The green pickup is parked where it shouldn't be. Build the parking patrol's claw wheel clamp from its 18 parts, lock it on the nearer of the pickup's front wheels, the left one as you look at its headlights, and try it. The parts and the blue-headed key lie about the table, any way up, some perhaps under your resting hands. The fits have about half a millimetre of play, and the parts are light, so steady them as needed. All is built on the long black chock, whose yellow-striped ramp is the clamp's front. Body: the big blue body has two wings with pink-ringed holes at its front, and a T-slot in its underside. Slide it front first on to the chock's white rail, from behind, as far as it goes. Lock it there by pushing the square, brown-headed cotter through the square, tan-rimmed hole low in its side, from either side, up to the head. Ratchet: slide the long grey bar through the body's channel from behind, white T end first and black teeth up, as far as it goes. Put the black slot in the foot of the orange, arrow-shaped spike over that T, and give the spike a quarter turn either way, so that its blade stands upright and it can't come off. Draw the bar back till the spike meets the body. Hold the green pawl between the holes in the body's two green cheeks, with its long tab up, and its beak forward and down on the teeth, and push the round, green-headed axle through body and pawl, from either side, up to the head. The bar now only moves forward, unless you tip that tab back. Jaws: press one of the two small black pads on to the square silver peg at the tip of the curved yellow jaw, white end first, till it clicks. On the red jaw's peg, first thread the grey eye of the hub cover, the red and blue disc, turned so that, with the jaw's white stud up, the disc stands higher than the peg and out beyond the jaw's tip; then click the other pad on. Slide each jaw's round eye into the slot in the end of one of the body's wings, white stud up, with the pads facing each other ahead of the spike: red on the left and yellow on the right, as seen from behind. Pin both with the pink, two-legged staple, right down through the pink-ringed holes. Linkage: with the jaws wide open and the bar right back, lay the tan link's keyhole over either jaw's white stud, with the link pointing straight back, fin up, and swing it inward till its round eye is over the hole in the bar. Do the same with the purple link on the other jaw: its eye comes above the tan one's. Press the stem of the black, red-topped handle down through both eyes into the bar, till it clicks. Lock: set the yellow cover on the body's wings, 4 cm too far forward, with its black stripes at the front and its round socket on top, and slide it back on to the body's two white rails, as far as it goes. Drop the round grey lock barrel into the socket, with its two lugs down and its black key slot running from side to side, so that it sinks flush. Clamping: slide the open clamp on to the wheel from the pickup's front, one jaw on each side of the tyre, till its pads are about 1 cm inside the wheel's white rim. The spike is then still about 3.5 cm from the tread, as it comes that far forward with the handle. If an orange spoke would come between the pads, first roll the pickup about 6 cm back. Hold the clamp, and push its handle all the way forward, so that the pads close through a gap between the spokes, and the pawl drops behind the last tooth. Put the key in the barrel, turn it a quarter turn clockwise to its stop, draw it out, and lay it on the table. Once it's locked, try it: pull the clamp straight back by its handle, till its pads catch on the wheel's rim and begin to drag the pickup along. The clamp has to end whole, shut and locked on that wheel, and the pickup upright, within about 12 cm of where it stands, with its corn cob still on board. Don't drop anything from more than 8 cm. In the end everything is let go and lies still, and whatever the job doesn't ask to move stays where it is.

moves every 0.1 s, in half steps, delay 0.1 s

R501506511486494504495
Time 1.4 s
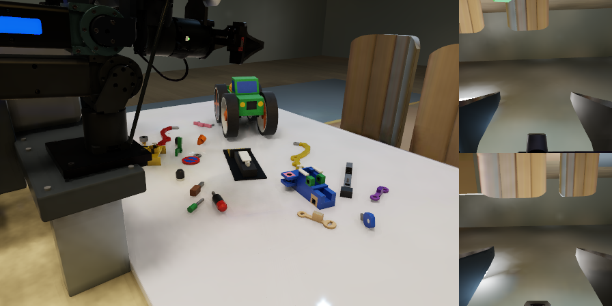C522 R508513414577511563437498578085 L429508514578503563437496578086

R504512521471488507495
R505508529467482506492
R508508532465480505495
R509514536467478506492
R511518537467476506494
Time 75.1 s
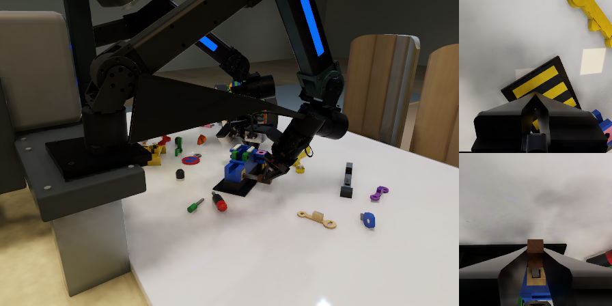C522 R521591431454587519459498409015 L518593473519596480559472425000

R493500502 L474530494500502510500
R496500502 L474530494500500510500
L474530494500500510500
L474530494498502512500
L474530494498502512500
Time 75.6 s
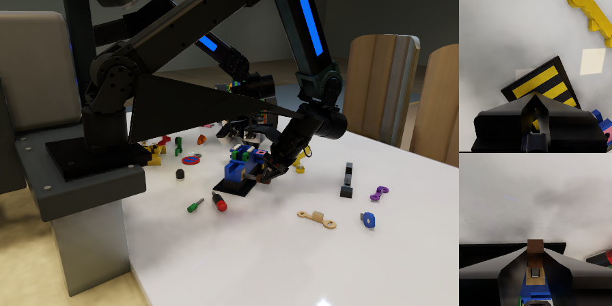C522 R520591431454587519459498409015 L518593473520596480559472425000

L474530494500500510500
L474530494500500510500
L474530494500502510500
L474530494500502510500
L475530496500502510500
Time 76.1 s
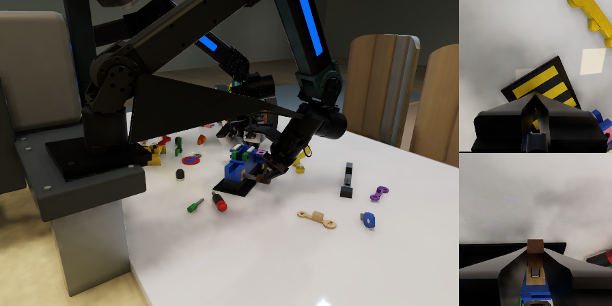C522 R520591431454587519459498409015 L518593473519596480559472425000

L475530496500500510500
L474530494498500512500
L474530494500502510500
L474530494500502510500
R495500503 L475530496500500510500
R492500504 L474530494500500510500
R492500504 L474530494500502510500
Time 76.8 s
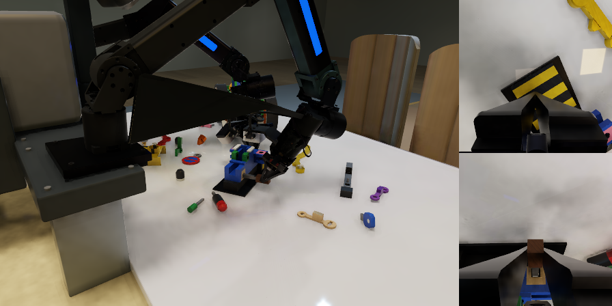C522 R519591432454587519459498409015 L518593473519596480559472425000

L474530494500502510500
L474530494498502512500
L474530494498500512500
L474530494500500510500
L474530494500500510500
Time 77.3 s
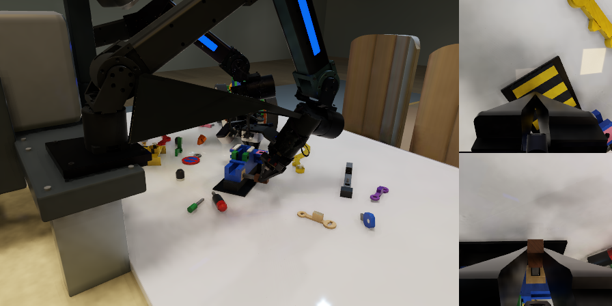C522 R519591432454587518459498409015 L518593473519596480559472425000

L474530494500502510500
L474530494500502510500
L474530494500502510500
L474532494498500512500
L474530494498500512500
L474530494500502510500
